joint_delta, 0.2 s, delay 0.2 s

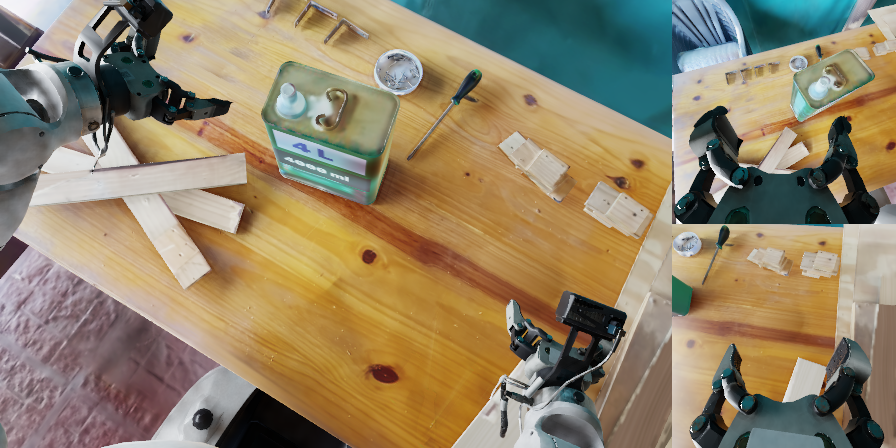R joints -90 -75 90 -126 -73 1 63, 452 -233 132, 79 15 -59, 16 -99 -3, 120. L joints 80 -51 -110 -126 35 -4 -73, 460 332 299, 80 -25 -55, -30 -95 0, 120. Camera 242 2 878, 22 13 -97, 50 -86 0

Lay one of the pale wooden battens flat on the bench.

L544548475529446438489461
